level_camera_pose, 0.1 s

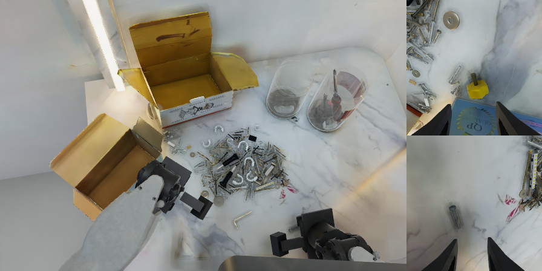R 232 916 137, -12 91 40, -16 -42 89, 30. L -77 896 222, 2 98 21, -53 19 -83, 44. Camera 966, 0 93 36, 100 0 0
R558729284488591540484458589030 L481724305502598521447519417044

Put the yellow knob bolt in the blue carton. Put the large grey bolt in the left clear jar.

R557730284487592538478460589030 L479725306499598520443516420045
